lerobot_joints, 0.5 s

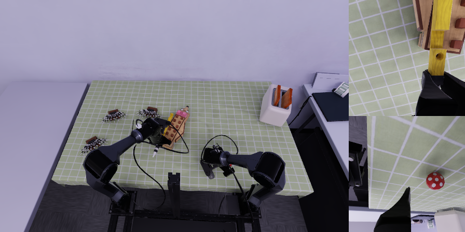R joints 54 91 -41 -30 66 -40, 181 -218 53, 21 -51 -83, 93 37 0, 90. L joints -35 87 -61 5 58 -20, 259 134 113, 15 -4 -99, -31 -95 -1, 18. Camera -195 18 1016, 57 4 -82, 3 -100 -2
{"right_j1.pos": 54.2, "right_j2.pos": 90.9, "right_j3.pos": -41.0, "right_j4.pos": -29.6, "right_j5.pos": 66.2, "right_j6.pos": -39.5, "right_grip.pos": 90, "left_j1.pos": -35.0, "left_j2.pos": 87.3, "left_j3.pos": -61.1, "left_j4.pos": 5.0, "left_j5.pos": 57.6, "left_j6.pos": -20.0, "left_grip.pos": 18}

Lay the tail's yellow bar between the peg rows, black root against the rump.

{"right_j1.pos": 54.2, "right_j2.pos": 90.9, "right_j3.pos": -41.0, "right_j4.pos": -29.6, "right_j5.pos": 66.2, "right_j6.pos": -39.5, "right_grip.pos": 91, "left_j1.pos": -36.1, "left_j2.pos": 90.8, "left_j3.pos": -64.2, "left_j4.pos": 3.5, "left_j5.pos": 55.7, "left_j6.pos": -15.2, "left_grip.pos": 0}
